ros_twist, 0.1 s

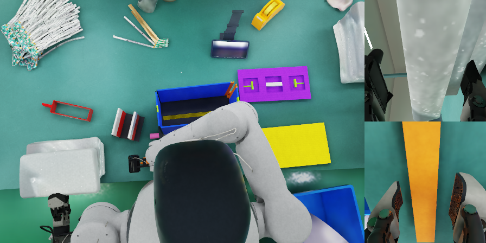R 194 111 29, 0 10 -100, 100 5 0, 54. L 76 485 120, 100 4 -7, -7 0 -100, 79. Camera 147 17 1279, 16 -1 -99, -6 -100 0

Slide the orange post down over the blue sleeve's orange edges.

right_twist: {linear: {x: 0.000, y: 0.001, z: -0.014}, angular: {x: 0.00, y: 0.00, z: 0.00}}
right_gripper: {position: 0.050}
left_twist: {linear: {x: 0.025, y: 0.001, z: 0.002}, angular: {x: 0.00, y: -0.09, z: 0.02}}
left_gripper: {position: 0.077}
